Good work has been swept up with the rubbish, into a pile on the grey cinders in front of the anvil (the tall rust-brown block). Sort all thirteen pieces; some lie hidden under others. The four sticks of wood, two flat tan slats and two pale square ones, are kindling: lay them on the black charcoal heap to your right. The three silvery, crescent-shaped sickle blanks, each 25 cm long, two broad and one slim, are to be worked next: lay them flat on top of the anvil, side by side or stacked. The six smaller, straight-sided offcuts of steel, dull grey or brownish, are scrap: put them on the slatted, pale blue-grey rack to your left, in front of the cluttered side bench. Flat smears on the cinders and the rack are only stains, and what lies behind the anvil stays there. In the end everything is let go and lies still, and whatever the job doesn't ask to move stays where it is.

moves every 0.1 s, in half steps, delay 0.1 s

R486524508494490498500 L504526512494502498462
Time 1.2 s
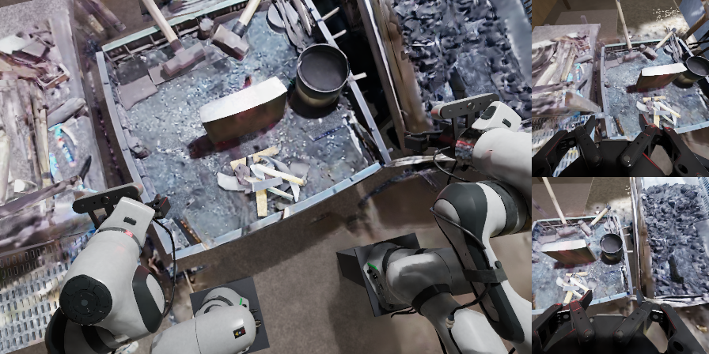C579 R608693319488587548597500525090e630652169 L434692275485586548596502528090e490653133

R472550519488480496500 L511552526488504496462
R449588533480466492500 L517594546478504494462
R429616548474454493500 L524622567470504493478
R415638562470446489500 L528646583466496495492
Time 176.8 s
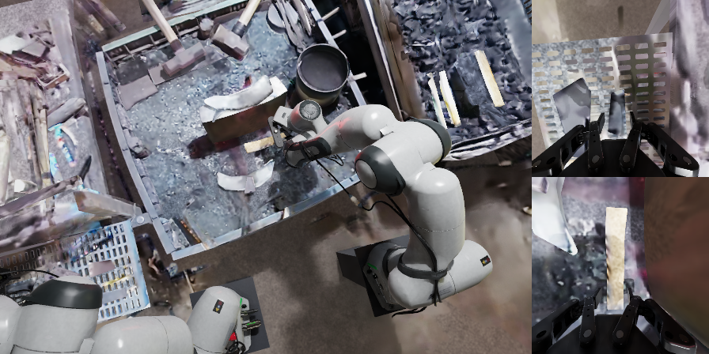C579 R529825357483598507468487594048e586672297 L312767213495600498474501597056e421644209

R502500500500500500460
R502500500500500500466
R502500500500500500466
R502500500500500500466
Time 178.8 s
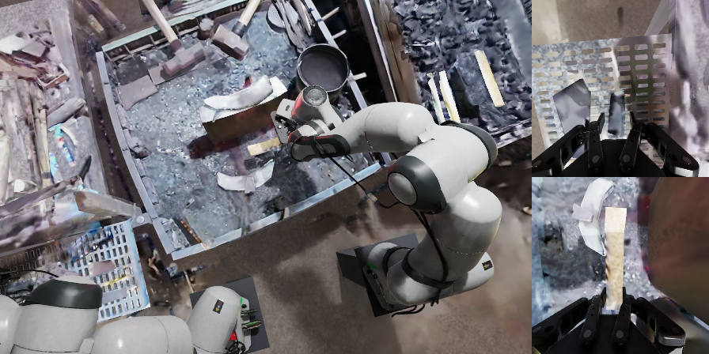C579 R534799348488599497466498594034e595651287 L312767214494600498474501597056e421644209

R498488484
R500486488
R502486492
R504490496
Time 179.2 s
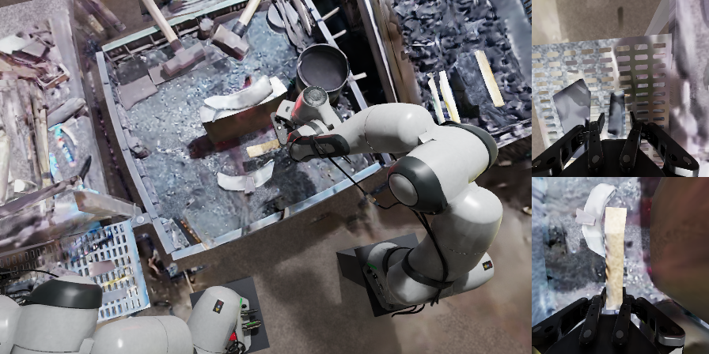C579 R533799346487599495467500594034e595651286 L312767214494600498474501597056e421644209

R504494498
hold
hold
hold
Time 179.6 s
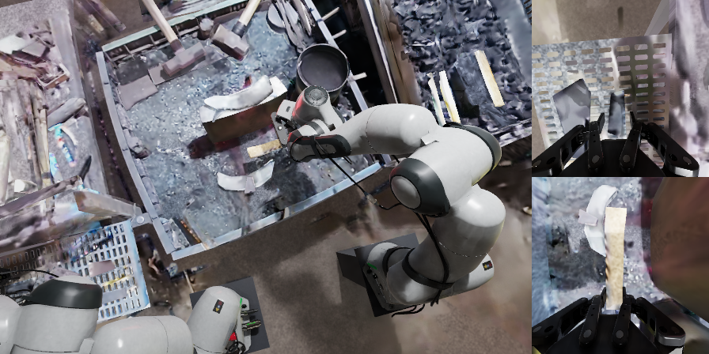C579 R534797346488599495466500594034e596650285 L312767214494600498474501597056e421644209

R498502502
R498502504
R498502504
R498502504
R498502504
R498502504
R498502504
R498502504
R498502504
R498502504
R498502504
R516490504500506500490 L502470500502500500510
R534476505500510500490 L504440500502500500510
R562456507500520500490 L544414505502510500510
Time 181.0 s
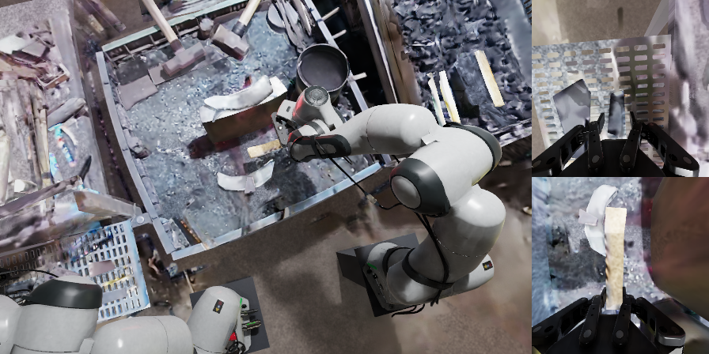C579 R534797346487599495467501594034e596649285 L311766214494600498474500597061e422644209

R586438502500526500490 L586394506502518498500
R610420494500532500490 L642408509500530496500
R622408485500534498490 L686430510500540494500
R628402479500536498490 L716454511500548492500
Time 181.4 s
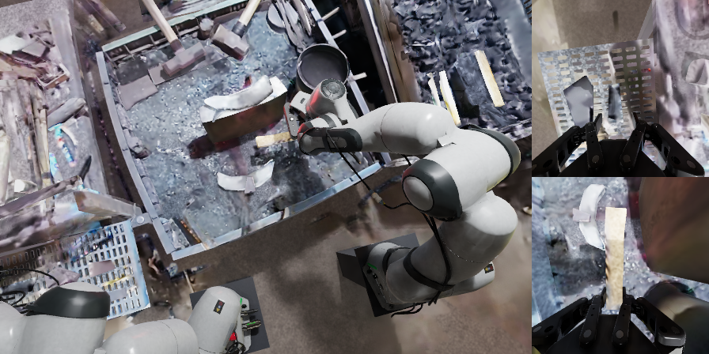C579 R545791350485599497481500598034e601645281 L317754217494600499481499598066e430638206

R628400477500536496490 L728470513500552494500
R626402477500536498490 L726476513502552496500
R624404477500538498490 L720476515502552498500
R626408481500538498490 L714474515502552500500
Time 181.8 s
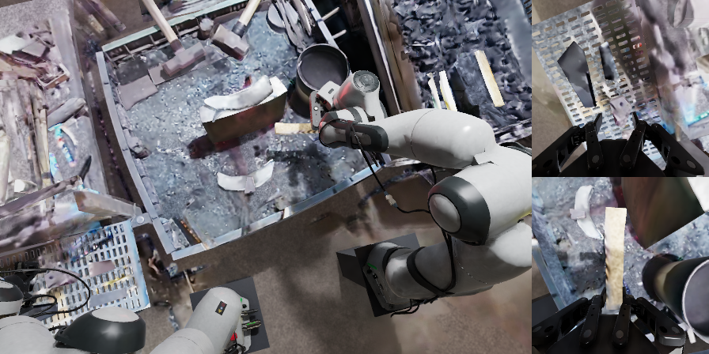C579 R564777351485599500500500600034e608635270 L345750220499600500502500600066e450628198

R628412483500538496490 L710474515502552500500
R630418487500540496490 L708474517502552500500
R630422489500542498490 L710474517500552500500
R632428493500544498490 L707476527498550502500
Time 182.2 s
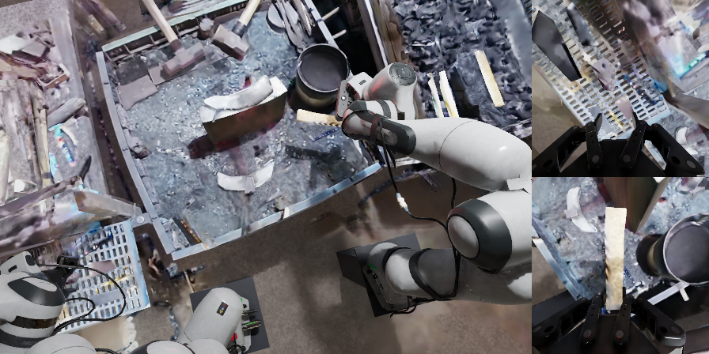C579 R582765352486599502518500598034e613629258 L373747224502600502525498597066e471625187

R632434495500544498490 L701476538498548502500
R632442499500546498490 L689480554498546504500
R632448501500546498490 L680484566498544506500
R632454505500546498490 L666490584498540508500e574550404
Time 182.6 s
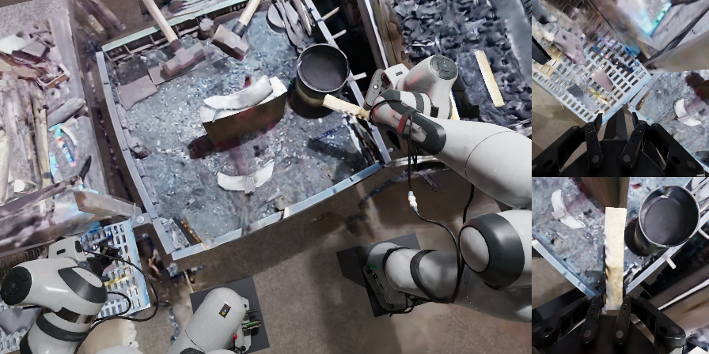C579 R603756354487599506537500593034e616627250 L399744233503600500546498589066e490628175

R634460509500546498490 L656494601498536506500e536536421
R634466515500544498490 L648500609500534504500
R637470521500544498490 L643504613498534502500
R639476525500544496490 L638518609498536502500
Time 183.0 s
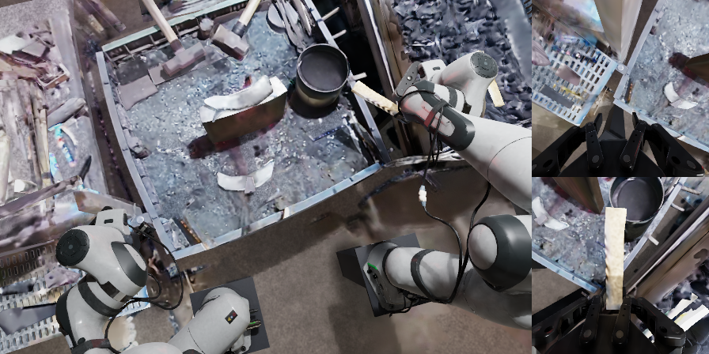C579 R624751355488599510556499583034e619626247 L422743250500600500563500578066e495632166

R641482529498544496490 L634530609498538502500
R643490533498542496490 L628552609500540500500
R645498537496542494490 L624570609498540498500
R647504539496542494490 L620592603496542496500
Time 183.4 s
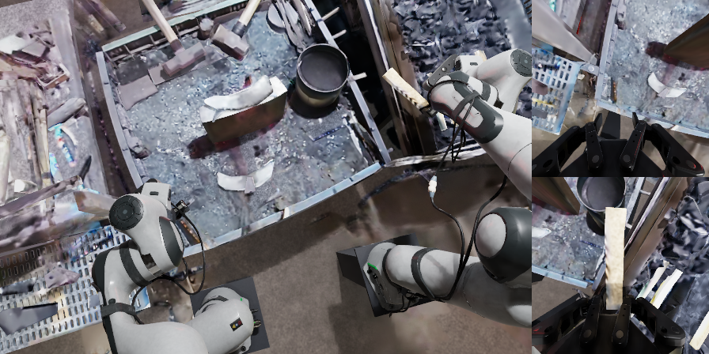C579 R644748359490599514572497569034e622626248 L442746267498600501577501563066e490630167

R647506541494542494490 L616606597496542496500
R647506543494542494490 L616620591496542496500
R647504543494542494490 L614628587496542496500
R643502541494540494490 L616630585496542494500
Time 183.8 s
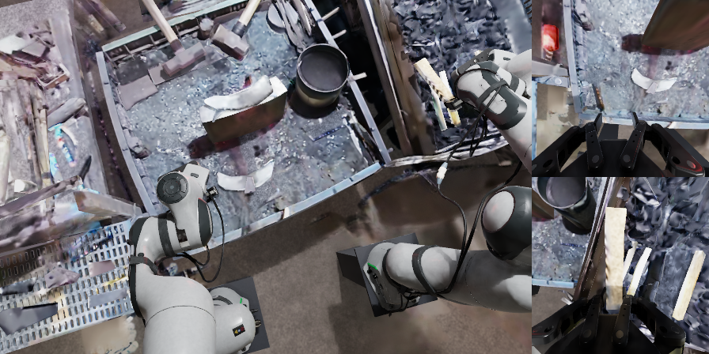C579 R665747363494599516585497553034e627629255 L460759281497600501589502545066e481625185

R639504539494538494490 L614632583496542496500
R629510535494536494490 L608630582496542498500
R621518533494534494490 L604628582496538498500
R601534530494530496490 L596626576496534498500
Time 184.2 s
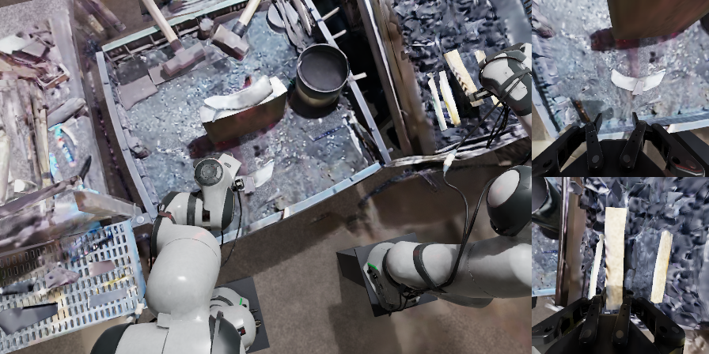C579 R684747368497599517593496537034e632632262 L477777293499600501597501525066e474627211

R587546526494528496490 L588622568498532498500
R562554521496520496490 L569616556498530498500
R544556519496514496490 L553610545500526498500
R528550517498508496490 L533594531500518500500
